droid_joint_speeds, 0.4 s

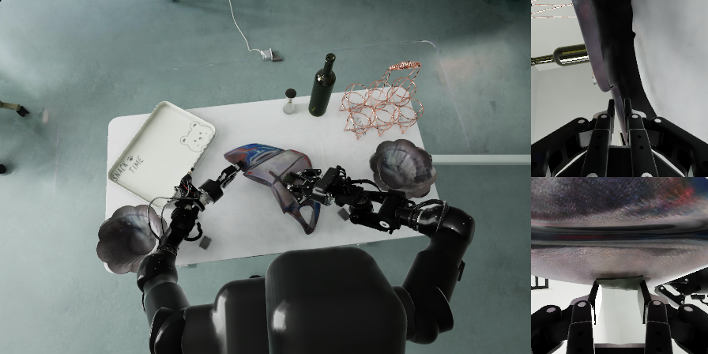R joints 52 -30 0 88 -105 -5 -4, 402 -47 109, 52 70 -49, -75 65 13, 38. L joints -28 10 -45 -39 70 -26 -35, 477 119 75, 67 -72 -19, -3 23 -97, 14. Camera 74 49 1166, 31 -1 -95, -8 -100 -1

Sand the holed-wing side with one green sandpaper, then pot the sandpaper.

[-0.05, -0.01, 0.05, -0.06, 0.13, -0.01, 0.00, 1.00, 0.00, 0.00, 0.00, 0.00, 0.00, 0.00, 0.00, 1.00]
